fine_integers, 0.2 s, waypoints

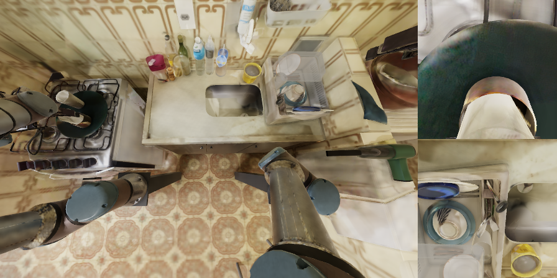R 369 -446 626, 46 -1 -89, 0 100 -1, 88. L 371 701 299, 26 1 -97, -1 100 0, 65. Camera 101 -1 857, 24 -1 -97, -1 -100 1
36891,-44623,62601,-50,26583,-86,8754,37125,70142,29893,-181,28809,64,6492

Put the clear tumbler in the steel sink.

36891,-44623,62600,-50,26583,-86,8757,37225,70057,34721,-181,28759,101,2522
